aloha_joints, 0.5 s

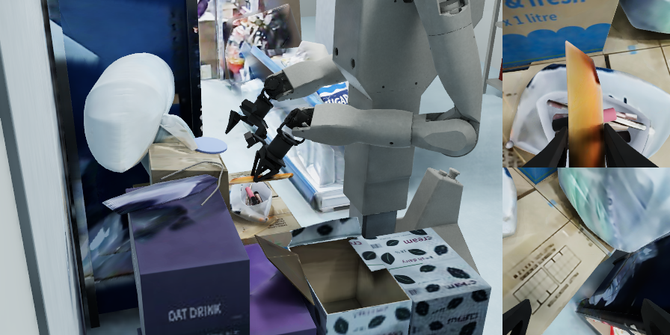R joints 30 -17 2 113 21 -21 28, 401 -212 124, 69 31 -65, 61 -73 30, 89. L joints -15 13 -30 -108 30 45 -35, 415 38 106, 60 -9 -79, -14 -99 0, 29. Camera 910 1718 998, -25 -86 -44, -96 28 0
[-0.266, 0.219, -0.529, -1.883, 0.516, 0.784, -0.613, 0.32, 0.531, -0.301, 0.036, 1.965, 0.373, -0.363, 0.485, 0.99]

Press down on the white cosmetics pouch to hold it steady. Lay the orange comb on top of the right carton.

[-0.146, 0.202, -0.688, -1.802, 0.525, 0.806, -0.601, 0.28, 0.600, -0.288, -0.137, 1.951, 0.214, -0.254, 0.497, 1.00]
